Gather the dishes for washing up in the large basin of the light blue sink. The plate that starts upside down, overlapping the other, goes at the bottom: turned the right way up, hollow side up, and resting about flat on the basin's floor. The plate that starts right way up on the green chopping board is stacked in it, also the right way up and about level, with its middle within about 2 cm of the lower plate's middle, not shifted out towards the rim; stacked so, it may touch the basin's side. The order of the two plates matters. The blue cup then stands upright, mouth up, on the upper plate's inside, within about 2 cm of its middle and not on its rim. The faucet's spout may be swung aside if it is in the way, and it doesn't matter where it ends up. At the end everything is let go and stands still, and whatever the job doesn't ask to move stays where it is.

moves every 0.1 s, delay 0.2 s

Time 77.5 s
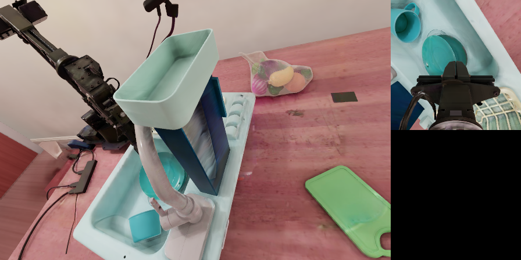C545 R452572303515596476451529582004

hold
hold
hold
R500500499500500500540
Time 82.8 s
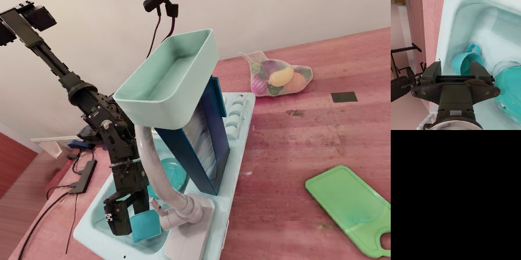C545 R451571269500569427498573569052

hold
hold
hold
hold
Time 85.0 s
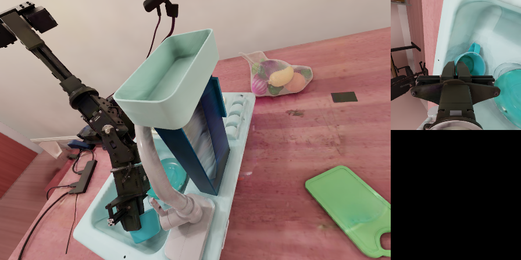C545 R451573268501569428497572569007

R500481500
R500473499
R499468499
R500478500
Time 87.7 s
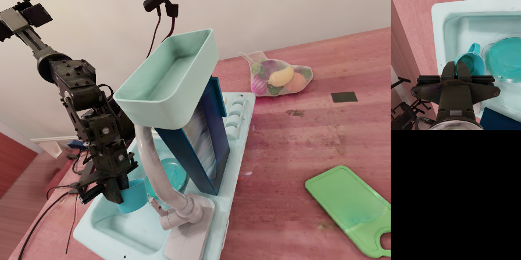C545 R449560277488588453533548581007

R502506510514513497494
R502509510515513497494
R502509509515512498494
R502510508515512498494
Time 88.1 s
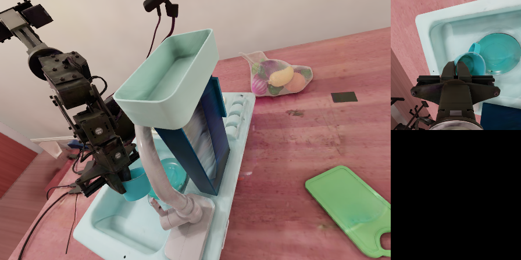C545 R450560282487596474549529582007

R502511508516513498494
R503511507516513498494
R503512507516512498494
R502513507516512498494
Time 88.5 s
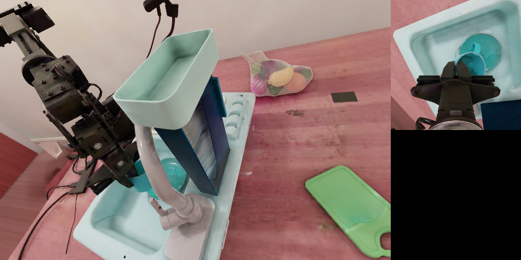C545 R451562286489599495562511578007

R502513506516512498494
R503513506516512498494
R502514505516512498494
R501515504517512498494
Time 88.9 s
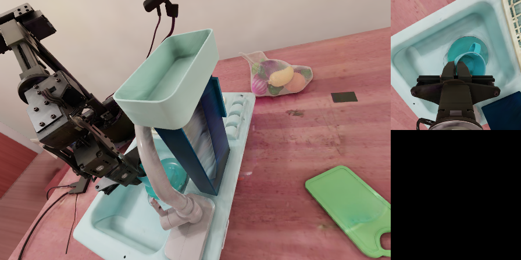C545 R453566289496598521575489565007

R500516502510507499494
R499515500503502501494
R499513501
R499513501
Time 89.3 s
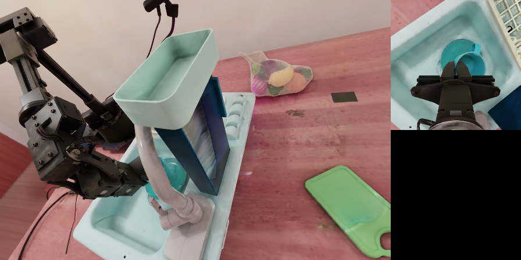C545 R454569290502594535580478556007

R499512502
R499512502
R500512502
R499512501
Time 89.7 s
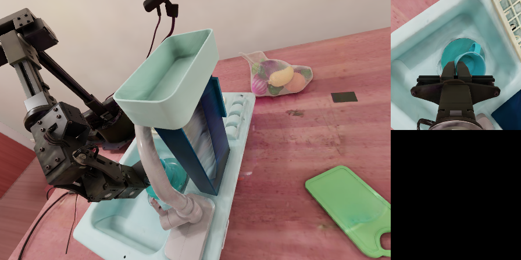C545 R454572290502594534581478555007

R499509501
R499507502
R500506502
R500506502
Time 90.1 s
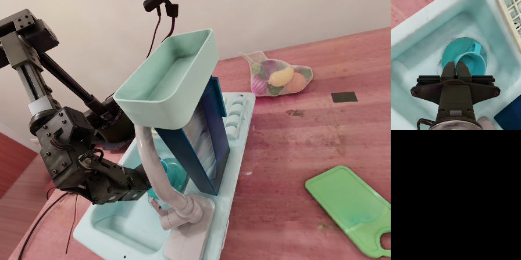C545 R454573290502594535580478555007

R500506501
R500505501
R500502501
hold
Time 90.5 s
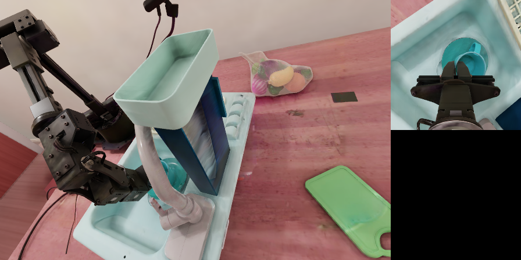C545 R454574290501594535581478555007

hold
hold
R500500500500500500521
R500501500500500500521
R500500500500500500515
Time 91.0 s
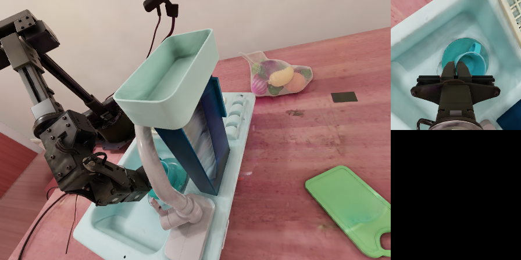C545 R454575290501594535581478555011

hold
R500494498
R500488495499500500500
R499477491
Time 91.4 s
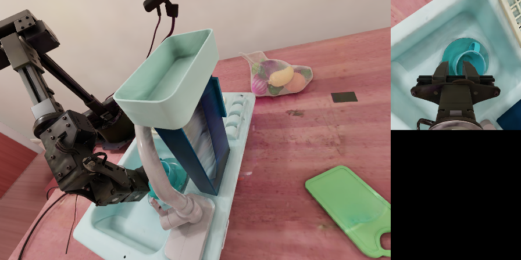C545 R454575290501594535581478555026

R497468488498500501500
R485460489494505499500
R472454493492510496500
R463450495490512495500
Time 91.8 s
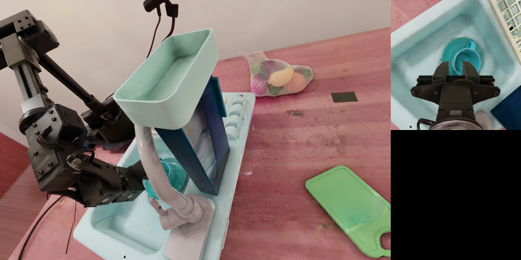C545 R453567288502593536581477554026

R460450497490512495500
R475469499494507498500
R490488500497503500500
R497497501
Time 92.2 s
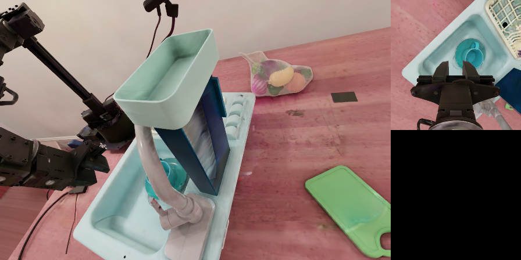C545 R442550286512596524586478545026

R498498501
R499498501
R498498501
hold
hold
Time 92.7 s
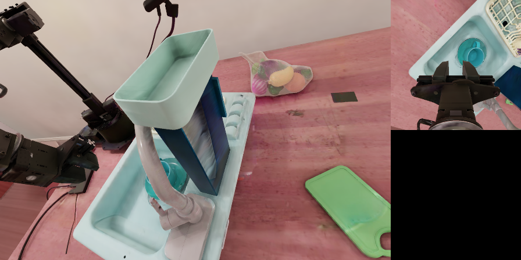C545 R440549286512597523587478544026

hold
hold
hold
hold
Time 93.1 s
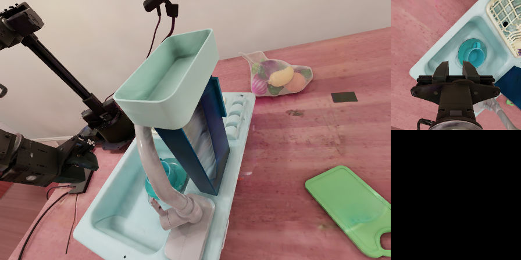C545 R440549286512597523587479544026

hold
hold
hold
hold
